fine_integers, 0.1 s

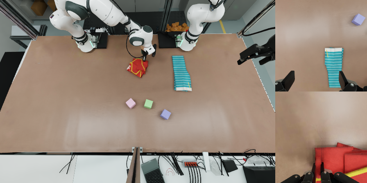R 164 81 21, 2 -2 -100, 99 -14 3, 12. L 547 521 521, -1 4 -100, -6 -100 -4, 89. Camera 824 29 937, -33 -2 -94, 0 100 -2
16390,8109,2065,23532,20376,115,1194,54682,52090,52092,-30985,871,197,8866

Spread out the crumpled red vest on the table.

16098,7699,7657,23498,20563,139,14,53841,51670,51374,-30947,1696,189,8863
